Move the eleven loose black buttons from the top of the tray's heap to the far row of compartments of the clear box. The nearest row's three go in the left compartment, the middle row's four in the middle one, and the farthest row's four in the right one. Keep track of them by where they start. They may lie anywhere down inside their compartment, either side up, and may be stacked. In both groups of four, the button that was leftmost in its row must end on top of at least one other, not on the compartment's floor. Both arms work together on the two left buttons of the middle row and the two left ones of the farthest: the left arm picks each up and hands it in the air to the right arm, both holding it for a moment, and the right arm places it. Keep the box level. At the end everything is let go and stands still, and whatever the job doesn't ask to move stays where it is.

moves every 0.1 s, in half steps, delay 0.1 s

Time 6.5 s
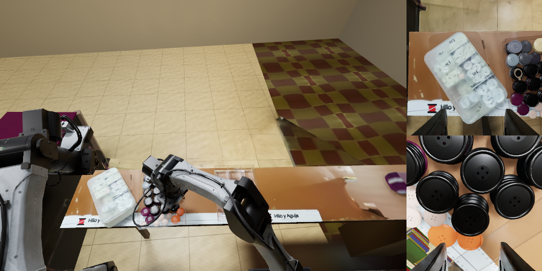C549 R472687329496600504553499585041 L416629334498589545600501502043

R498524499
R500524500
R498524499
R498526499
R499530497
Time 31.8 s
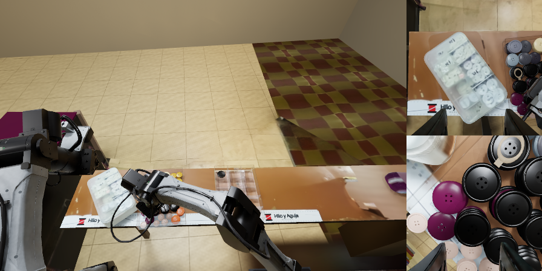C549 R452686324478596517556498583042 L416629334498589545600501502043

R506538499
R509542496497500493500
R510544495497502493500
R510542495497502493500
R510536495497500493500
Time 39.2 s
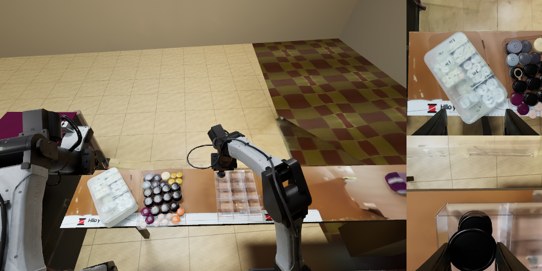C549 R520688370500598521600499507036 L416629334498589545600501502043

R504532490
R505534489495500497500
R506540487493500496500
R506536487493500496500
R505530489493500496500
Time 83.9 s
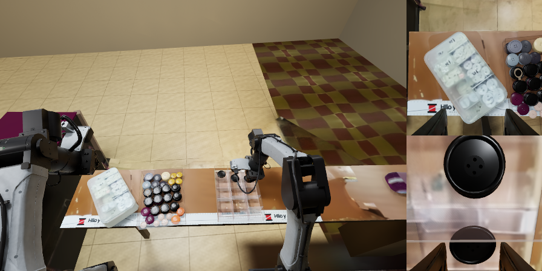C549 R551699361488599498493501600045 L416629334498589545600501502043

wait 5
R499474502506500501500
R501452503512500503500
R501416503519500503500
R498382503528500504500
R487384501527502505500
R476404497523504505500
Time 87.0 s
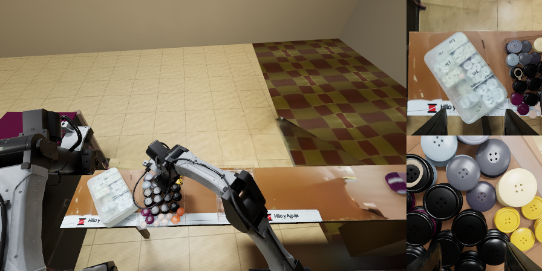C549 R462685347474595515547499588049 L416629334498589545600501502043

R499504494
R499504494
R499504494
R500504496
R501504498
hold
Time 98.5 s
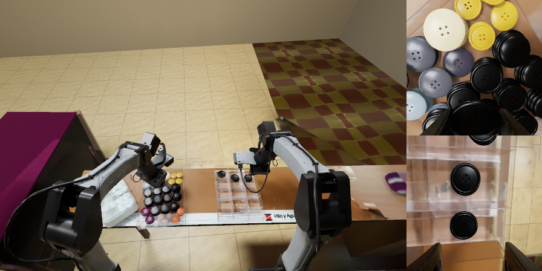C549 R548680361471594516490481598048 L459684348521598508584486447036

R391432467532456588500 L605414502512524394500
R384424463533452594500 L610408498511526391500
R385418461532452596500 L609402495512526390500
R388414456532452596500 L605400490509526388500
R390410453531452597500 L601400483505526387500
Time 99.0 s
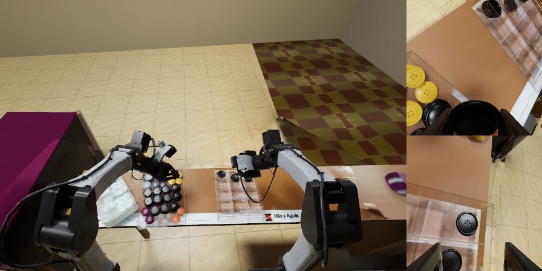C549 R530673358425563520484453587048 L477673353574566513557449435036

R390410445528450595511 L591406479494526393500
R388412434520448593511 L583420465480530400500
R401434428498454572506 L561452451462530429500
R419478423459458547500 L538492443435530457500
R449516446440472521500 L517510461436522481500
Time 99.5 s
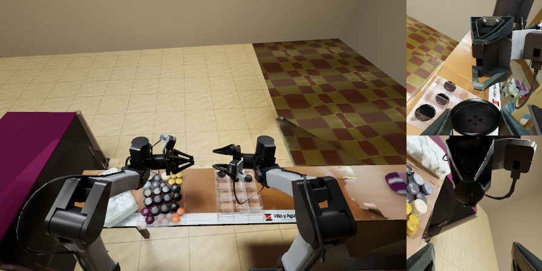C549 R509655355400504508500412548059 L493655356599505509511449415036

R470526469437484506500 L507514478447514495500
R486516484456492498500 L504506486469508500500
R492506490477496500500 L505502489486506500500
R494504491487496499500 L505500492493506500500
R494504491491496499500 L505500492496506500500
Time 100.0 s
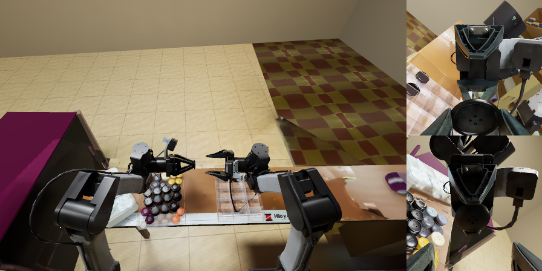C549 R504656351400499500501426567060 L494656353600501503503430429036

R495504492494496499500 L504500493
R495502492 L502500497
R497500493
R498498496
R499498497
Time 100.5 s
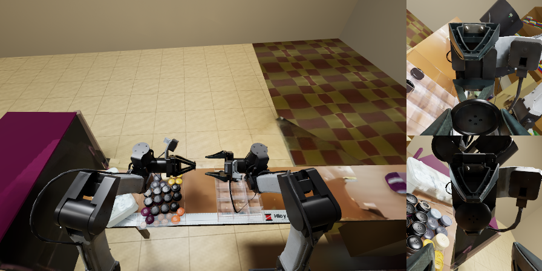C549 R504657350400500499499428570060 L495656352600501501501428431036

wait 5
R500496500
hold
hold
R500496500
R483492497
R470490495
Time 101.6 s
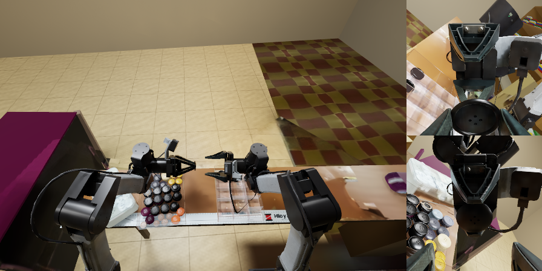C549 R504657350400500498499429570060 L495656352600501501501428430036

R471488498
R474486507503506502500
R478486512503508502500
R477486514503506502500
R479486515503506502500
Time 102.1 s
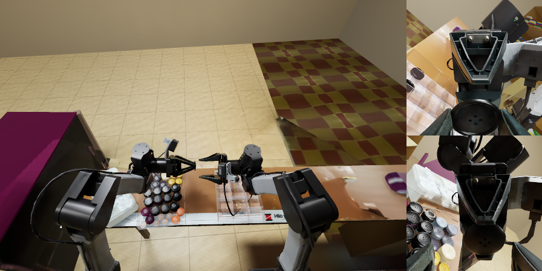C549 R498657347400500495496430571060 L495656352600501501501428430036

R482486517503506502500
R482490517503508502500
R482490517503506502500
R484492518503506502500
R490494520502506501500
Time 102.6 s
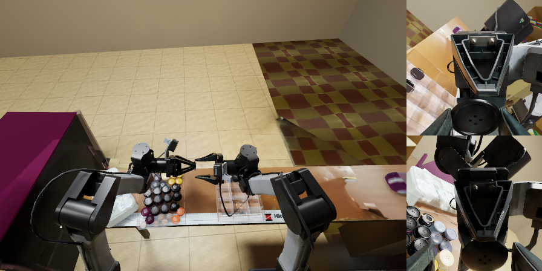C549 R494656346400500495497429571060 L495656352600501501501428430036

R494496517502506501500
R496498518502506501500
R497498517
R497498517
R497498517
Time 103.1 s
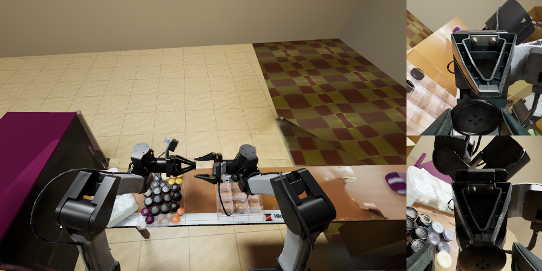C549 R494656347400500496497429570060 L495656352600501501501428430035

R498500515
R498504511
R499506506
R499504502
hold
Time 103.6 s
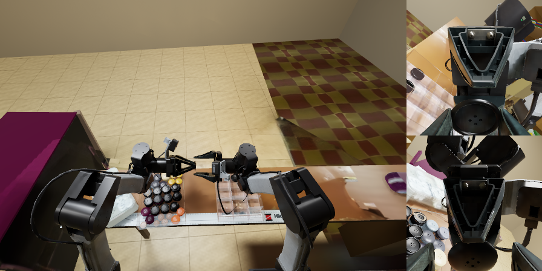C549 R493656349400499498499428570060 L495656352600501501501428430035

hold
hold
R500500500500500500472
R500500500500500500472
R500500500500500500487
hold
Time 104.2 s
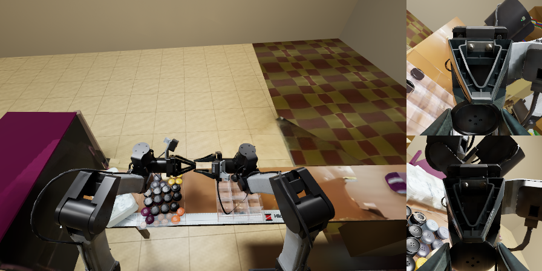C549 R493656349400499498499428570035 L495656352600501501501428430035

hold
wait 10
L500500500500500500521
L500500500500500500521
L500500500500500500511
hold
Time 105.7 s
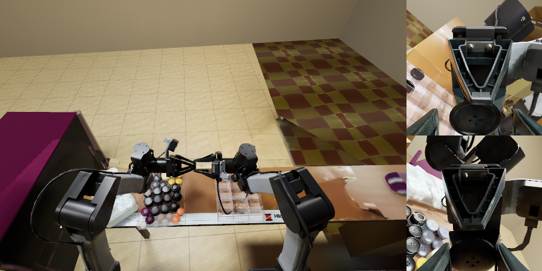C549 R493656349400499498499428570035 L495656352600501501501428430056

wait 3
L497500501
R503500499 L477500500500500500486
L458500500500500500486
R525502502499500497500 L450506492499500509493
R548504502499502494500 L446512488499498521500
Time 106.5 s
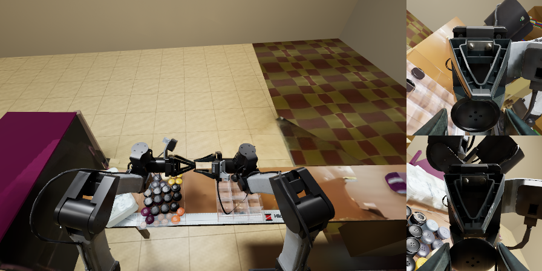C549 R493656349400500498499429570035 L493658353600502501502425434042

R571512504493508477500 L446504473520500543500
R587510508494514461500 L442482476553508562500
R593488514515516446500 L436496478567512582500
R592480534536514435500 L425522477562516600500
R596500546536516424500 L419538482557518609500
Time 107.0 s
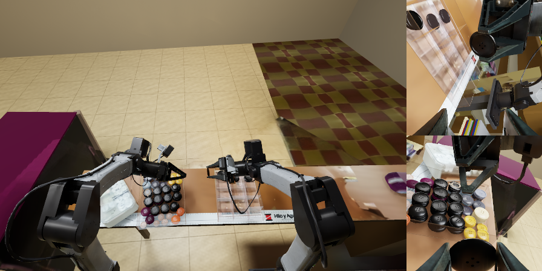C549 R507664348404529502490461592035 L484665344593536496531416456042

R601520549525516414500 L418548488542516609500
R608532546510520409500 L417554478521508610500
R611540549499524407500 L417554474511502611500
R618552546489528405500 L410550474507498609500
R623560542480532405500 L406546477505494609500
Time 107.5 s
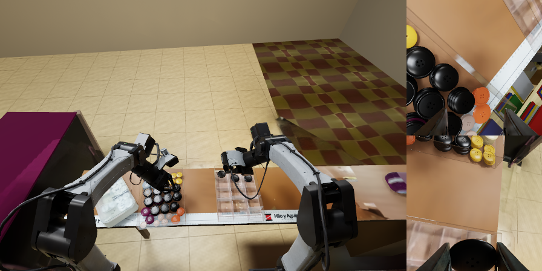C549 R524668354435575509479470593035 L471677338549587495568458440042

R625558538477534405500 L411540487505490590500
R624556535477536405500 L419536497505488571500
R607552529481532422500 L433536501504488547500
R589548523487526438500 L450536497499492528500
R564536512494516461500 L466530490498496515500
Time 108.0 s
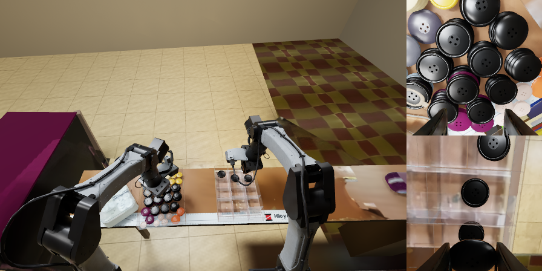C549 R545680361486599501488497599035 L459684337505600498580495441042

R545526504498508477500 L475526487495496508500
R528516501499504490500 L481520486496498507500
R518514497 L483516485494498506500
R513514491 L483514485494498506500
R511514490 L485514486495498504500
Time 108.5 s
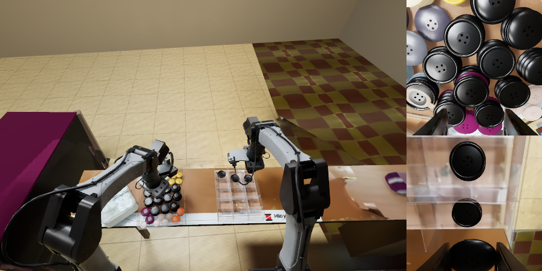C549 R550683363499600501492499600035 L458686337502600499581498441042

R509514489494502499500 L486514484493498503500
R509514489494502499500 L489510488495498504500
R509512489 L492504495
R509510489 L493504496
R508508491 L495502497
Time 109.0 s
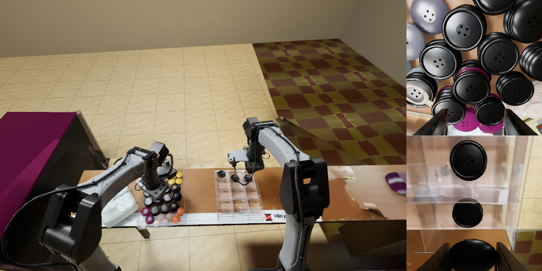C549 R550684363500600500492500600035 L457687335500600497581498441042

R504506493 L497502498
R502502497
hold
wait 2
R498508496
R497518493
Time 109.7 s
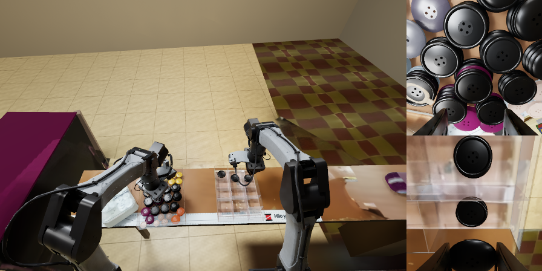C549 R551685362500600499493501600035 L456687335500600496581498441042

R497532493 L500514500
R497534498 L499524502
R497526498 L501526503
R497524498 L500522504
R497522501 L501518506
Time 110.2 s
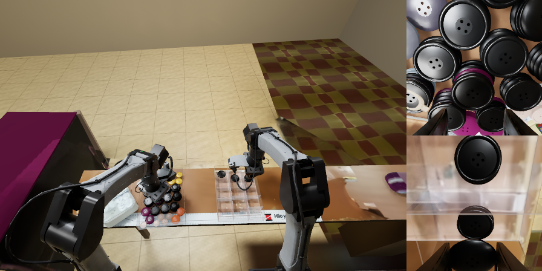C549 R551691361500600498493502600035 L456691335499600495581498441042

R497520501 L501518506
R497520498 L501518506
R498516499 L501514506
R497516501 L501514506
R497514501 L501514506
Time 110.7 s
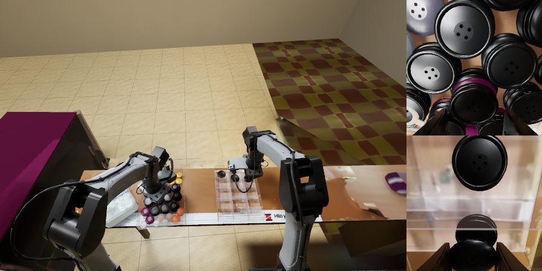C549 R551695361500600498493502600035 L456694335499600495581498442042

R497512501 L501512503
R496506500 L501508503
R497504501 L501504506
L503500507
L501500506
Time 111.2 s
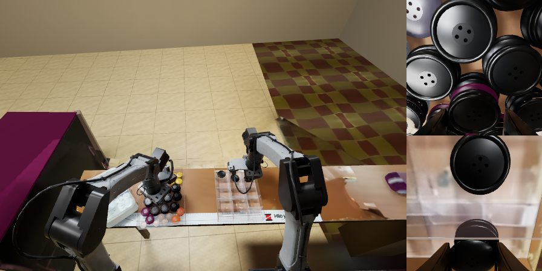C549 R551696361500600498493502600035 L456696335499600495581498442042

L501500506
L501500506
L502500504
hold
hold
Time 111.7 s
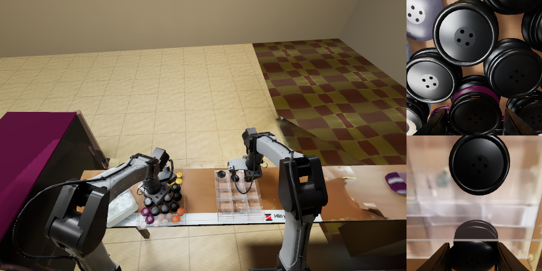C549 R551697361500600498493502600035 L456696335499600496581498442042

hold
R497498501502500501514 L500500500500500500490
R498498499502500501514 L500500500500500500490
R500498500500500500508
R500496500
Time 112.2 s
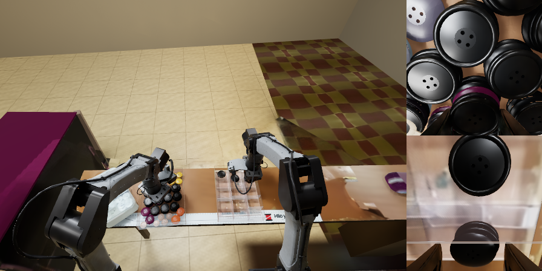C549 R551697361500600499493501600048 L456696336500600496581498442035

R499496502
R499496502
R501494503
R501494503
R500472504508500503500 L502490501504500498500
R500448504512500503500 L502480501507500497500
R498414503521500504500 L504450505516500493500
R498384503529498506500 L505420508524500489500
R479392499531492522500 L523408517525502471500
R464414489527484536500 L538414519520504456500
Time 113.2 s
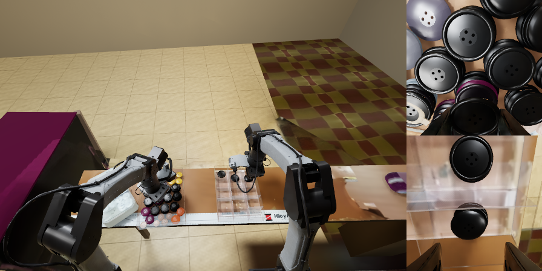C549 R551686361498600509493491599048 L456691337502600503581500442035

R437440477522472559500 L562426522512508432500
R418450472523462576500 L586424528509514414500
R403444467525454589500 L605412533512518399500
R393436464526448594500 L615402532513522393500
R387430462528446598500 L618396529514522388500
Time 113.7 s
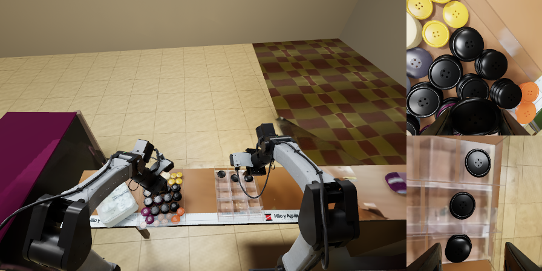C549 R540676359460589522486470594048 L465682342542590509575471441035

R386426459530446599500 L616398523509524388500
R389422454529446601500 L610406512502524388500
R394416450529446601500 L605412502495526388500
R397414445526448601511 L594418490485526392500
R398418436518446599511 L587422479474528399500
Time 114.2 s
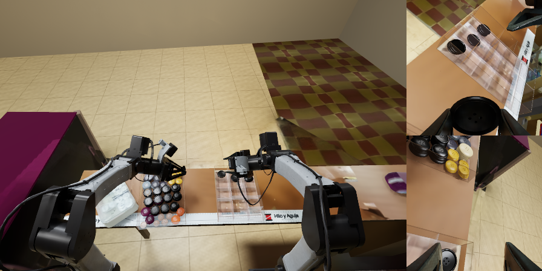C549 R521666358413544521486436576051 L485666355590541516538449423035

R406442427496450578506 L562450458456530427500
R418482420463454552500 L543486447433532456500
R447516441441468522500 L527506458433524479500
R467528465436480505500 L515512472443516493500
R487516483460490501500 L511504479466512498500
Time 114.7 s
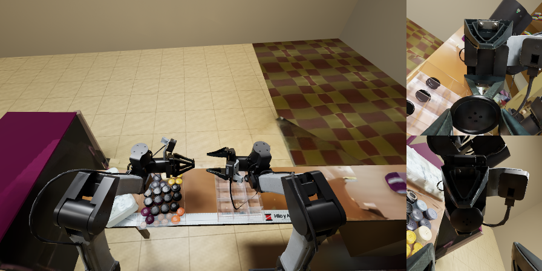C549 R505655351400500501501420560060 L494657354600501506505437423035

R493510489478494501500 L511500483482510498500
R496510491484496499500 L511502486490510501500
R496510491489496498500 L510502488493508500500
R496510491494496499500 L509500489497506501500
R496508491 L506498494
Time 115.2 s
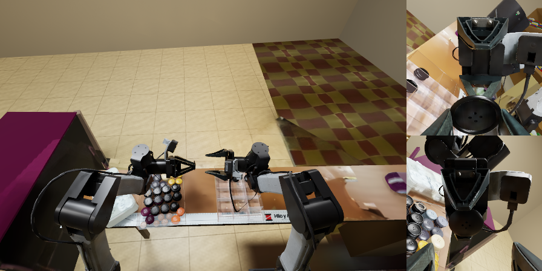C549 R504655350400499500501427569060 L494657352600501502502429430035

R496506491 L502498497
R499506494
R499506497
R501504498
hold
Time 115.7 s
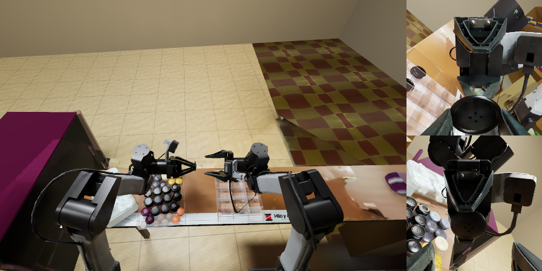C549 R503655349400499498499428569060 L495657351600501501501428430035

L499496502
L499496502
L499496502
L499496502
L499496502
R484502499 L501496503
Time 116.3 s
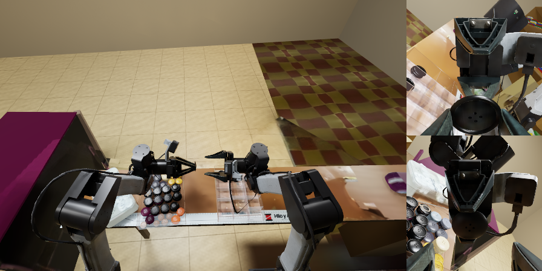C549 R504656349400499498499428570060 L495657351600501501501428431035

R471504501 L501496503
R469504500 L501496503
R474498507 L499496502
R476492511503506502500 L499496502
R477490514503506502500 L499496502
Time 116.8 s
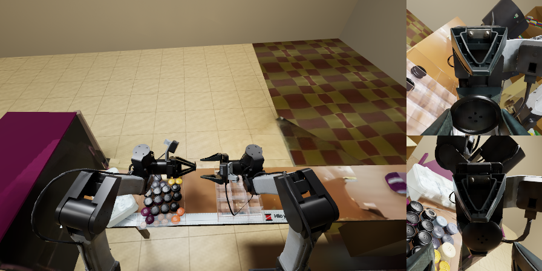C549 R499658347400500495497430571060 L495657351600501501501428430035

R477490514503506502500 L502496501
R480486516503506502500 L500496500
R480484516504506500500
R479482518506506501500
R481478519508506503500
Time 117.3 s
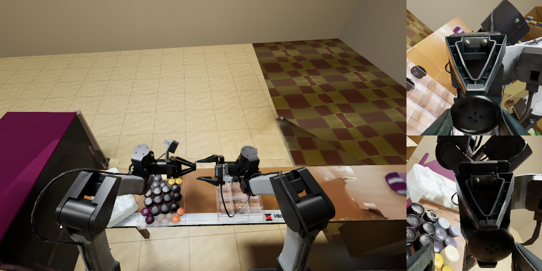C549 R496659346400501495496431573060 L495657351600501501501428430035

R487476520510506504500
R489478517510504504500
R490480515510504504500
R490480515508504503500
R490480515508504503500
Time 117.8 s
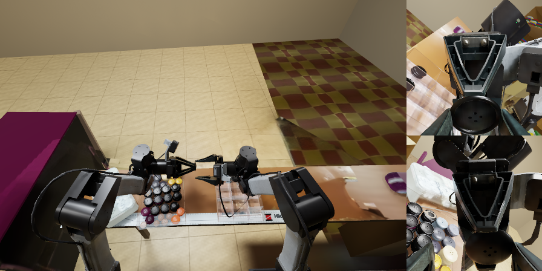C549 R495659347400501497497431572060 L495657351600501501502428430035

R493482512508502503500
R499490509
R501494506
R502498504
hold
